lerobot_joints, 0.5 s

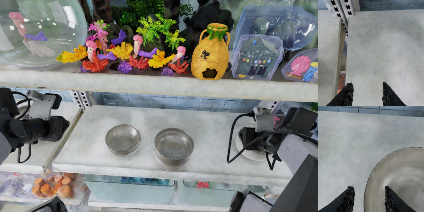R joints -40 59 26 -17 -28 -29, 253 -341 94, 73 -1 -68, -2 -100 0, 34. L joints 27 53 36 -30 26 26, 271 287 152, 74 -11 -66, -15 -99 -1, 33. Camera -83 -4 555, 73 -5 -68, -5 -100 2
{"right_j1.pos": -39.9, "right_j2.pos": 58.6, "right_j3.pos": 25.8, "right_j4.pos": -17.1, "right_j5.pos": -28.1, "right_j6.pos": -28.9, "right_grip.pos": 36, "left_j1.pos": 27.5, "left_j2.pos": 53.2, "left_j3.pos": 35.6, "left_j4.pos": -29.5, "left_j5.pos": 25.9, "left_j6.pos": 25.6, "left_grip.pos": 36}

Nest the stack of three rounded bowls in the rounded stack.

{"right_j1.pos": -39.9, "right_j2.pos": 58.6, "right_j3.pos": 25.8, "right_j4.pos": -17.1, "right_j5.pos": -28.1, "right_j6.pos": -28.9, "right_grip.pos": 37, "left_j1.pos": 38.0, "left_j2.pos": 63.9, "left_j3.pos": 42.7, "left_j4.pos": -29.2, "left_j5.pos": 31.7, "left_j6.pos": 31.4, "left_grip.pos": 36}
